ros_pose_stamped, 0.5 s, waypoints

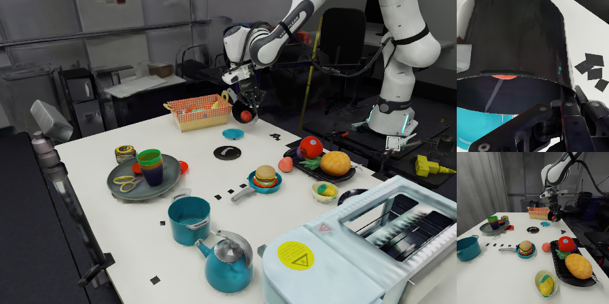R 422 -366 122, -32 5 -95, -49 84 21, 5. Camera 1254 546 622, -52 -69 -50, -80 60 -1
pose: {position: {x: 0.4219, y: -0.3659, z: 0.1223}, orientation: {x: 0.271, y: -0.948, z: -0.069, w: 0.149}}
gripper: {position: 0.0054}

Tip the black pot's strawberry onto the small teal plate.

pose: {position: {x: 0.4430, y: -0.3770, z: 0.0886}, orientation: {x: 0.232, y: -0.913, z: -0.032, w: 0.333}}
gripper: {position: 0.0000}
